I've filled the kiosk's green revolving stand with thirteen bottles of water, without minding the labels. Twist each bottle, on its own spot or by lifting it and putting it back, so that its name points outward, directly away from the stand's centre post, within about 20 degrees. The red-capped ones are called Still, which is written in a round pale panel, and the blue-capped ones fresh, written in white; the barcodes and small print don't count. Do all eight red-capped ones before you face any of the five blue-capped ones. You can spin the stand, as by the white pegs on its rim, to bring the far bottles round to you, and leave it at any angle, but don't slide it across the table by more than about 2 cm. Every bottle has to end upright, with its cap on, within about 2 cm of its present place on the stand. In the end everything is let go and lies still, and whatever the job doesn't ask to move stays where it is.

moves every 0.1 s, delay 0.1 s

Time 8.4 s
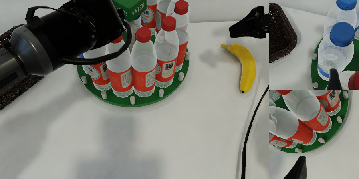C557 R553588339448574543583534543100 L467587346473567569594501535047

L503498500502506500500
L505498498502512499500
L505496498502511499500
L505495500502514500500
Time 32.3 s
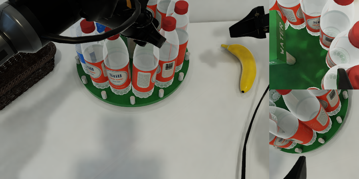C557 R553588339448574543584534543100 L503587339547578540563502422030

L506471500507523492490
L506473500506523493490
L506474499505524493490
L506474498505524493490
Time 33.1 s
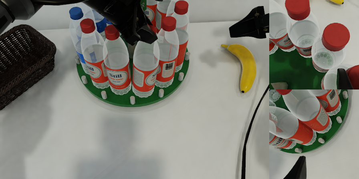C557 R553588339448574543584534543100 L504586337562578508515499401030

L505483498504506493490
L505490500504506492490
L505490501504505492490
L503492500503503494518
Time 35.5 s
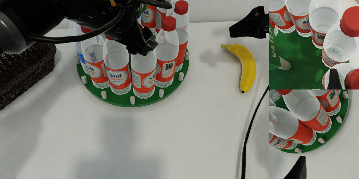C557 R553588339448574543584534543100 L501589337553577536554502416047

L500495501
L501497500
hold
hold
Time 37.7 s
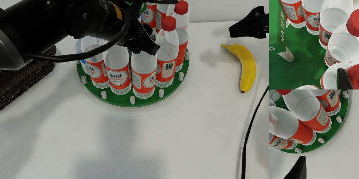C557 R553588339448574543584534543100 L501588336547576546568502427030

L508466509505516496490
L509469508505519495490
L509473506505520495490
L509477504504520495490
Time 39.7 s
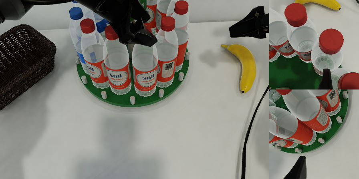C557 R553588339448574543584534543100 L503582337567573515519503402079

L490493527501485495505
L487497533501485495500
L485498537502484495500
L485500538501484495500
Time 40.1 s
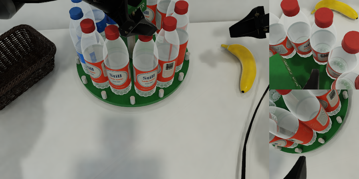C557 R553588339448574543584534543100 L500579346567569528534504406084

L486501539501484495500
L486501537501485495500
L487500534502486495500
L489500528502489496500
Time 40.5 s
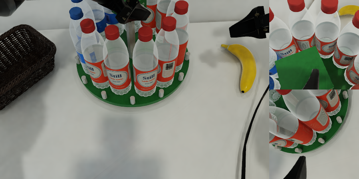C557 R553588339448574543584534543100 L496580357564565540549504413084

L491500524502489496500
L493500520501490496500
L494501518501490497500
L494503514500492498500
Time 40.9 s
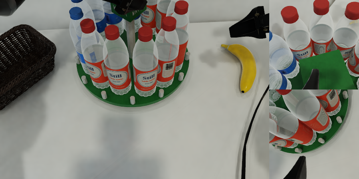C557 R553588339448574543584534543100 L494578363562562548558505419084

L494504513500491497500
L495505512499490497500
L496505511500490497500
L496503509501489496500
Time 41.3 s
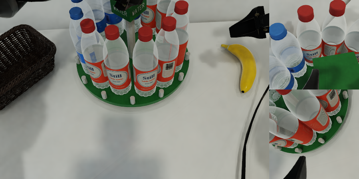C557 R553588339448574543584534543100 L492579366558560555567504426084

L498502508501487495500
L499499505501490496500
L499497503501494497500
L499497501
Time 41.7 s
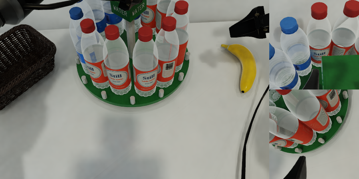C557 R553588339448574543584534543100 L491580368554558562574502433084

L500498501
hold
hold
hold
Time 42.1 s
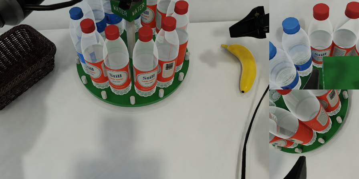C557 R553588339448574543584534543100 L491580368554557562575501434084

L503508503
L506517506
L507523507
L508528507
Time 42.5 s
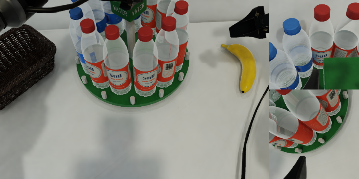C557 R553588339448574543584534543100 L492582369553556563575502434084

L506526505
L504523503
L502517502
L502513502499501500500
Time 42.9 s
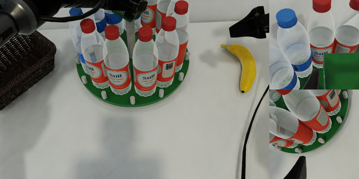C557 R553588339448574543584534543100 L493588370553556563575502434084

L502509501499501500472
L501508501499501500472
L501507501498501499484
L503507499498501499491
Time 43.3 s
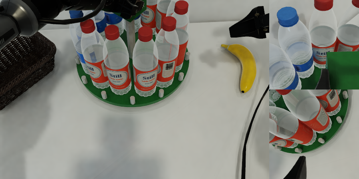C557 R553588339448574543584534543100 L493589371553556564575503434065

L503507499498501499491
L503507499497501500491
L503507499498503500490
L503506498498506500490
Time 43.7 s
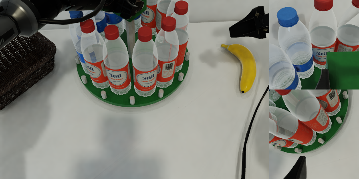C557 R553588339448574543584534543100 L493589371554555563575503434065

L503506498497511500490
L503506498497515500490
L504506498497519501490
L503506497498522501490
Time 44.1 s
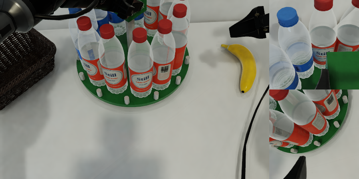C557 R553588339448574543584534543100 L493589371562556555565503424065

L503506497498523500490
L503506497498524500490
L503506497498524501490
L502506497498524501490
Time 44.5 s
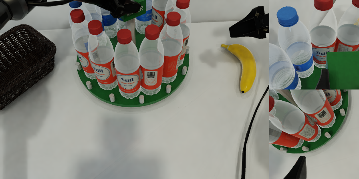C557 R553588339448574543584534543100 L493589370574556537543503410065

L502506498497520501490
L502506498498517501490
L501506498498512500490
L501506499498508500490
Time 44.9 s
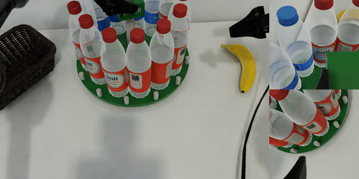C557 R553588339448574543584534543100 L493589370580557521524503403065

L501506499498505500520
L501506499497503500520
L500505499498501500513
L499498499
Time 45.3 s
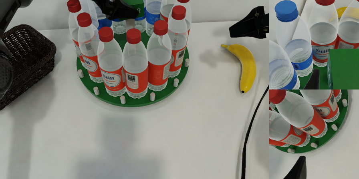C557 R553588339448574543584534543100 L494592371580557517521500402083

L499495498
L499495498
L499495498
L499490499500495501500
L499485500499488502500
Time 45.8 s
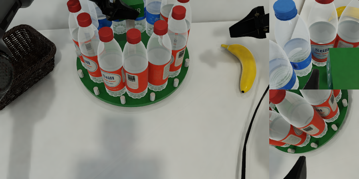C557 R553588339448574543584534543100 L494591370580557517521500402083

L499479501498483503500
L498477503498481504500
L499480500497480505500
L501485497497480505500
